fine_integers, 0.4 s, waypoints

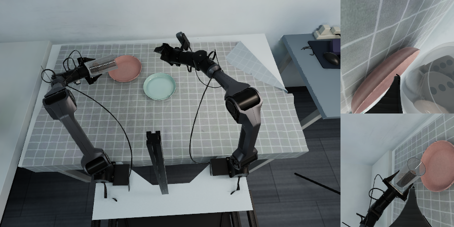R 468 27 253, 56 75 -37, 3 -46 -89, 47. L 548 394 83, 71 -54 -45, 66 27 70, 80. Camera -196 -7 937, 46 0 -89, -4 -100 -2
46762,2665,25316,-19691,3364,-6163,4697,54803,39355,8325,14370,14547,1622,7958

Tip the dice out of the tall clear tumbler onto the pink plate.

46776,2687,25302,-19704,3357,-6146,4628,54716,39023,8776,16386,15523,2957,3936
